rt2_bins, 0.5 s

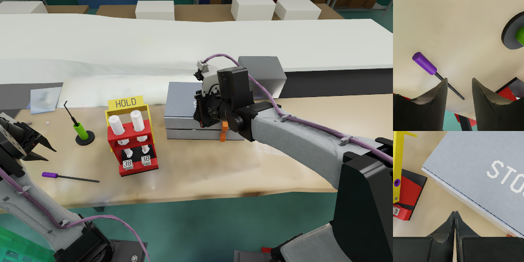R 370 17 170, 61 61 -50, 64 -75 -15, 0. L 252 476 75, 28 -5 -96, 85 -45 27, 31. Camera -69 -6 628, 64 3 -77, 7 -100 2

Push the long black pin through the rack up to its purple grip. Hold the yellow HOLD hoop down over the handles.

0 129 145 148 138 127 198 255 107 133 127 107 174 175 162
